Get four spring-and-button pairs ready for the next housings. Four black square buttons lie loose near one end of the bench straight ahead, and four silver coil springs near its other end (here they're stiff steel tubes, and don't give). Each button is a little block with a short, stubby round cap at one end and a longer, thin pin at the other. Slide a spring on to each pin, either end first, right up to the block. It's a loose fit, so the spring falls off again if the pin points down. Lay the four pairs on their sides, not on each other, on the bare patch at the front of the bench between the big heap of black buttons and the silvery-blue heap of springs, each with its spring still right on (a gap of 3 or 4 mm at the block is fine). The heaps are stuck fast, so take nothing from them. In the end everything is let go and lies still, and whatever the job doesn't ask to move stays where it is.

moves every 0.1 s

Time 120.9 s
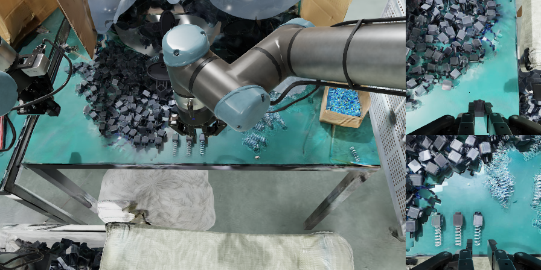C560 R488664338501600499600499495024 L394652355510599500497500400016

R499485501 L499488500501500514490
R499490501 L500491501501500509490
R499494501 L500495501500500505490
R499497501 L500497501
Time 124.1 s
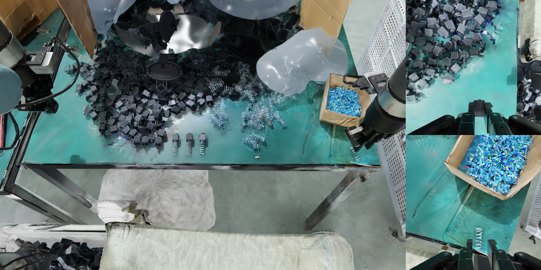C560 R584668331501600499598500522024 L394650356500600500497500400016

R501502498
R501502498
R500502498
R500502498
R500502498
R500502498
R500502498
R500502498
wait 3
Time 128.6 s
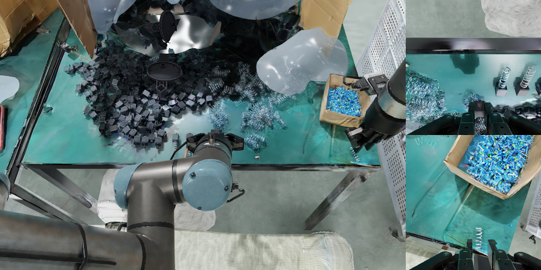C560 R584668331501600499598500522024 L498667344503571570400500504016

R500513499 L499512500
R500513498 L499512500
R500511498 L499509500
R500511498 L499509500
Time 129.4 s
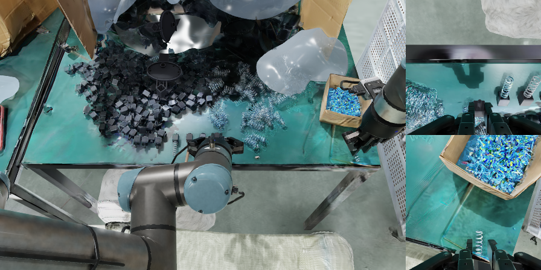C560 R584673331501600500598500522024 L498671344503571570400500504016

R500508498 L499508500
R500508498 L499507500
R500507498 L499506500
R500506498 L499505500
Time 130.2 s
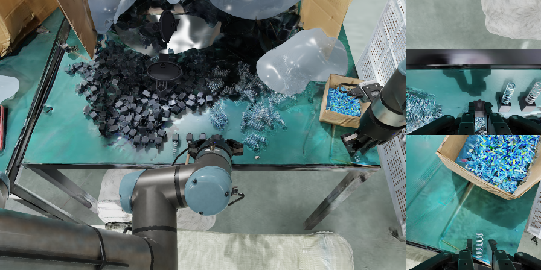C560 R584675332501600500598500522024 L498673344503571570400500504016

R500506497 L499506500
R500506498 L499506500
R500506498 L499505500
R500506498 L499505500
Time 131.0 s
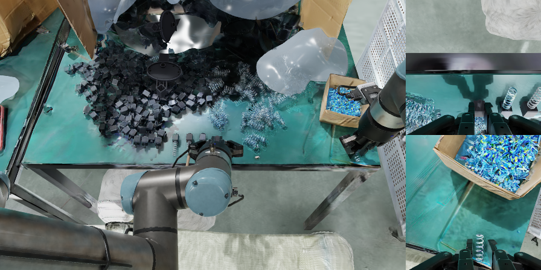C560 R584677331501600500598500522024 L498675344503571570400500504016

R500502498 L499502500
R500502498 L499502500
R500501498
hold
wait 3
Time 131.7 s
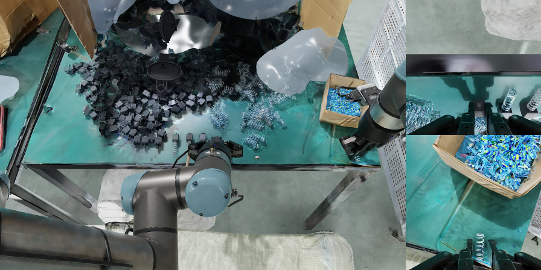C560 R584678331501600499598500522024 L498676344503571570400500504016

R500500499500500500476 L500499500500500500514
R500500500500500500476 L500499500500500500512
R500500500500500500476 L500499500500500500512
L500499500500500500512
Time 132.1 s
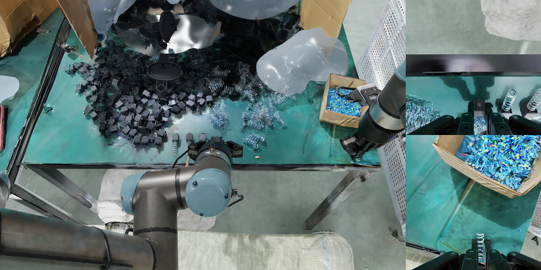C560 R584678331501600499598500522011 L497676344503571570400500504023

R500499500501500500489 L500499500500500500511
R500499500501500500489
R500499500501500500489
hold
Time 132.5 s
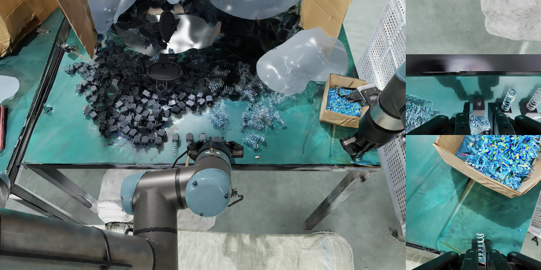C560 R584678331501600500598500522011 L497676344503571570400500504028

hold
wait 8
R500494500 L500494500
R500488500 L500488500
R500482501 L500482500
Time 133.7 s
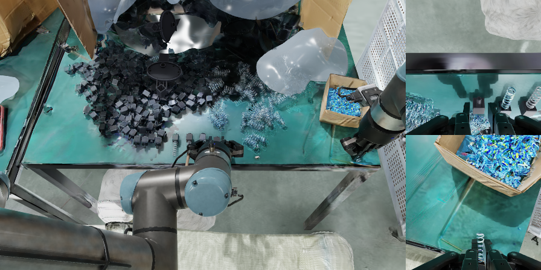C560 R584677330501600500598500522011 L497674344503571570400500504028

R500480502 L500481500
R500478502 L500480500
R500477502 L500480500
R500475502 L500480500
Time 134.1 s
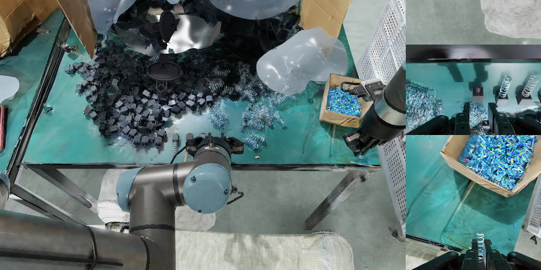C560 R584673330501600499598500522011 L497670344503571570400500504028

R500474502 L501479500
R500474502 L501479500
R500478502 L501483500
R500478502 L501482500
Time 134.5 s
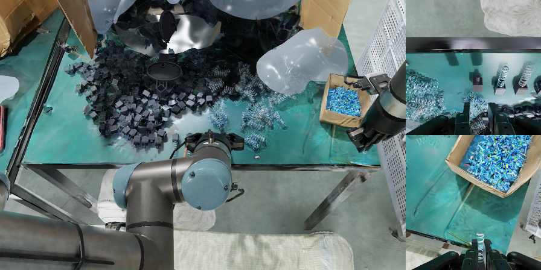C560 R584666330501600499598500522011 L497665344503571570400500504028

R500478502 L500480500
R500480502 L500482500
R500485501 L500486500
R500490501 L500491500
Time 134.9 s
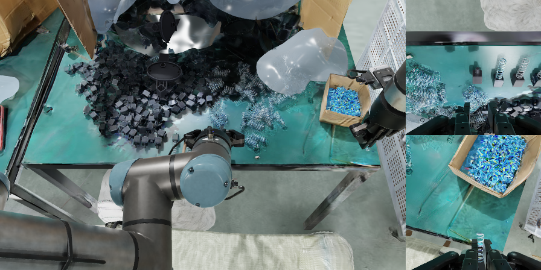C560 R584662330501600499598500522011 L497661344503571570400500504028

R500494501 L501495500
R500496502 L501497500
R500497502
R500498502
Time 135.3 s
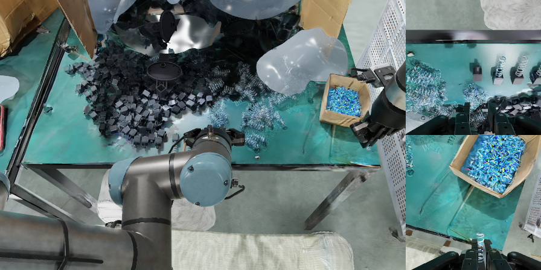C560 R584661331501600500598500522011 L497660344503571570400500504028

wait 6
L493500503499499501500
L476500512494499504500
L449499524486497508500
L417496533477496512500
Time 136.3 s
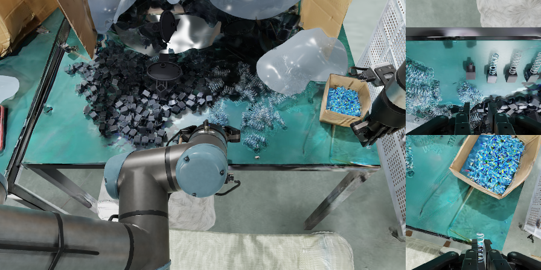C560 R584661331501600500598500522011 L493660346500575567400497503028

L388492536468496513500
L364486529461496512500
L389487519468497508500
L382482506466498504500
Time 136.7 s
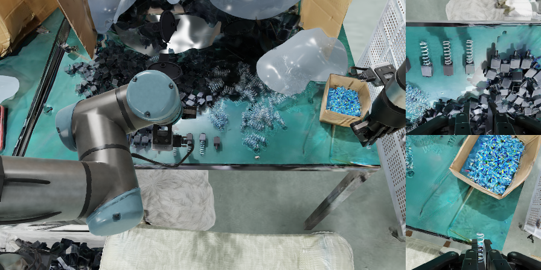C560 R584661331501600500598500522011 L465658354489589544401487502028

L382477492465498499500
L379471480463499494500
L386468470465499490500
L403468466469499488500
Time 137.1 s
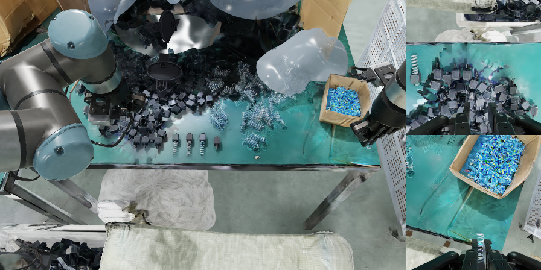C560 R584661331501600500598500522011 L437652351492598516400491504028

L429474469477499489500
L454482477485499491500
L474489486492499495500
L486494492496500497500
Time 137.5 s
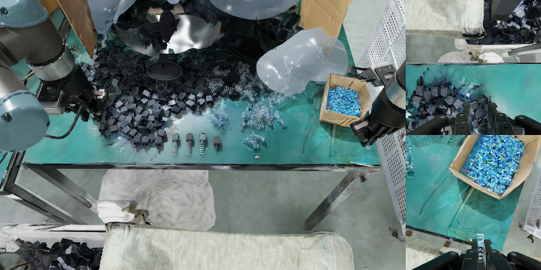C560 R584661331501600500598500522011 L424647346499600501400499504028

L493498496
L496499498
L498500498
L498501499
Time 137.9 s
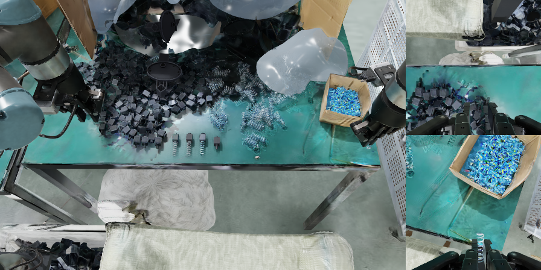C560 R584661331501600500598500522011 L423646345500600500400500504028

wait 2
R497500501
R488499506499502500490
R472497512499503500490
R453496520500505500490
R432495525500507500490
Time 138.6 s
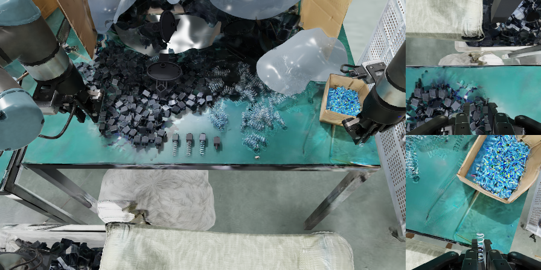C560 R579660333501600499598500520011 L422646345500600500400500504028

R411497527500509500490
R391500525500510500490
R374504518500511500490
R398504511500509500490
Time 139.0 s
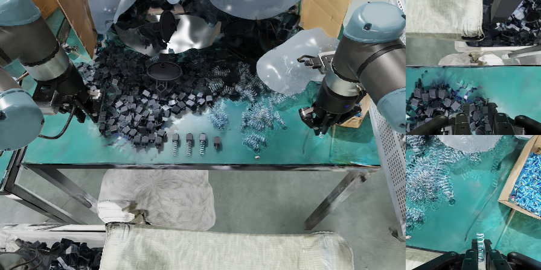C560 R555660339501600499599500512011 L422646345500600500400500504028

R389508502500509500490
R383511492500509500490
R374515482501510500490
R399513482501508500490
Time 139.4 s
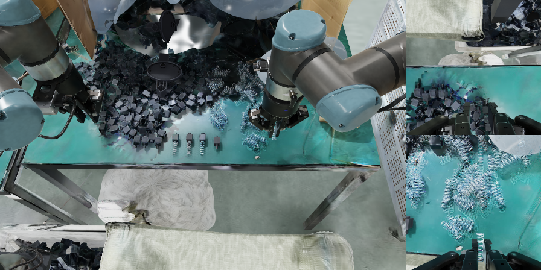C560 R528663339501600499600499504011 L422646345500600500400500504028

R401515475501507500490
R409515472501507500490
R416515471500506500490
R432513475500505500490
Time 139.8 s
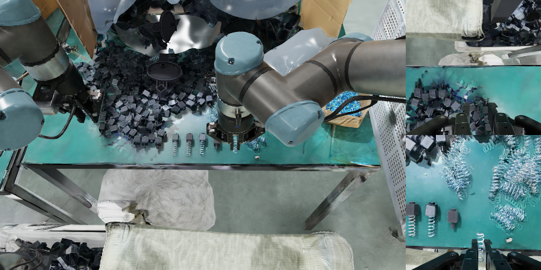C560 R506666332501600499600499498011 L422646345500600500400500504028

R454509482500503500490
R472505488
R485502493
R492501497
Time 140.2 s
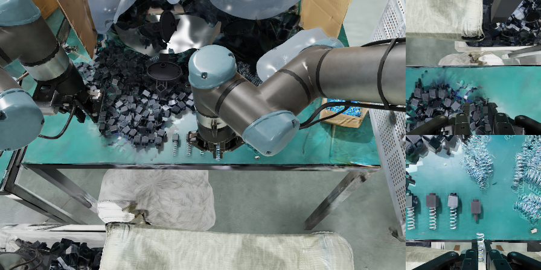C560 R498668329501600499600499496011 L422646345500600500400500504028

R496500499
R497500500
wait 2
R498504500
R498507499
R498510499
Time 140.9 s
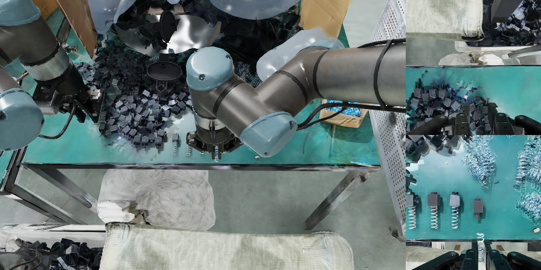C560 R497669329501600499600499496011 L422646345500600500400500504028

R498512499
R499512499
R500512499
R500511499
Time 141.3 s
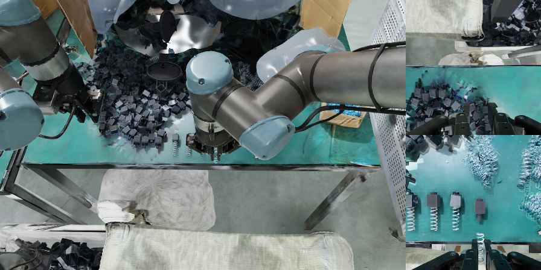C560 R497671329501600500600499496011 L422646345500600500400500504028

R501511499
R501510499
R501510499
R501509499
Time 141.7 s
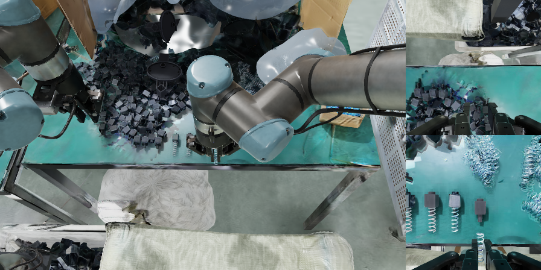C560 R497673329501600500600499496011 L422646345500600500400500504028

R501508499
R501508500
R501507500
R501506500
